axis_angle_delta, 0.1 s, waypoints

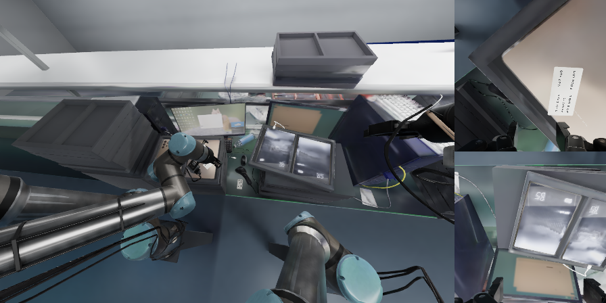R 370 -403 680, 49 1 -87, 0 100 1, 88. L 384 146 405, 32 -17 -93, 58 82 4, 46. Camera 62 -12 1033, 51 14 -85, 13 -99 -9

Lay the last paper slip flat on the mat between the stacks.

left position: 0.1 5.0 0.4; rotation: -0.26 0.49 -0.83 4.8; gripper: 4.6
